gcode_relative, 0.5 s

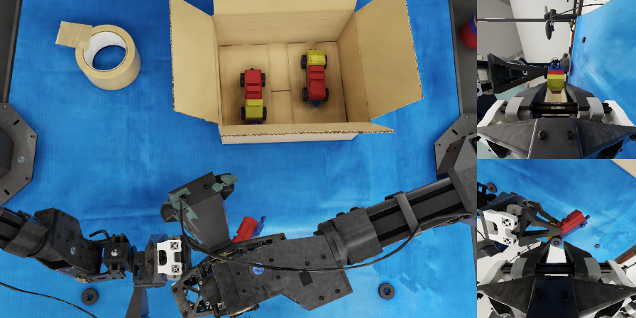R -191 2 177, 0 -2 -100, 44 -90 2, 27. L -165 14 144, 6 -100 0, 0 0 -100, 31. Camera -162 14 789, 21 -2 -98, 2 -100 2

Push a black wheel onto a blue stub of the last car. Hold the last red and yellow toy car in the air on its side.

T1 G91 G1 X-0.3 Y0.5 Z-6.7 A0.0 B0.0 C0.0 S16.1
T2 G91 G1 X-0.2 Y0.0 Z-1.0 A0.0 B0.0 C0.0 S17.0
